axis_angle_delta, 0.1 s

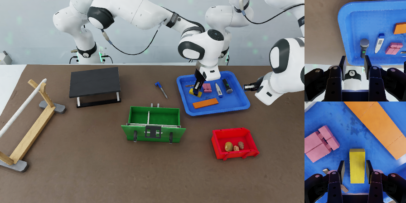R 355 228 27, -1 -1 -100, 87 -50 0, 40. L 428 440 132, -56 -5 -83, 10 -100 -1, 34. Camera 1034 -25 847, -60 1 -80, 1 100 1

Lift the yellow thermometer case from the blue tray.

right position: 0.0 -0.5 -0.6; rotation: 0.87 -0.48 0.07 0.8; gripper: 4.1
left gripper: 3.4
